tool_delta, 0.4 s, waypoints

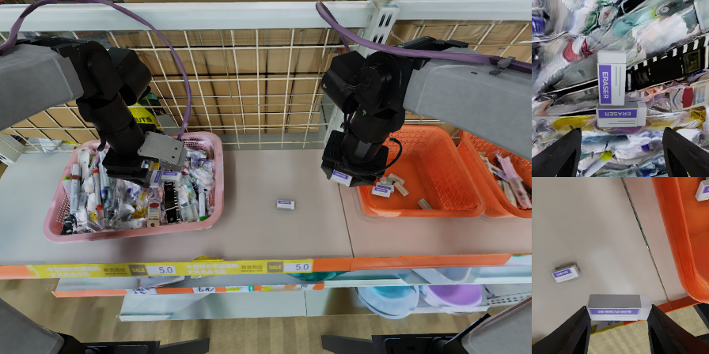R 153 415 257, -2 100 1, 92 3 -39, 41. L -246 429 283, -1 100 -1, -6 -1 -100, 60. Camera 554, 0 85 53, 100 0 0

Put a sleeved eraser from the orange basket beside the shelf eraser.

R437429574494482471490 L500500500500500500501
